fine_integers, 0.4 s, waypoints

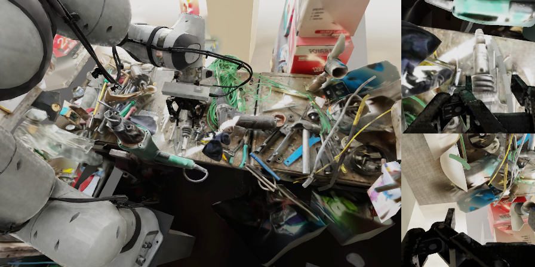R 349 -368 392, 49 0 -87, 3 100 1, 88. L 379 253 88, -50 8 -86, -18 96 19, 52. Camera 61 -8 700, 41 27 -87, 31 -94 -15
34863,-36751,39239,392,26349,91,8780,37854,25267,8755,3115,-26065,-1930,5202

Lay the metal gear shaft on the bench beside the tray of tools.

34863,-36751,39239,392,26349,91,8780,34148,25185,2926,3120,-26070,-1915,5190
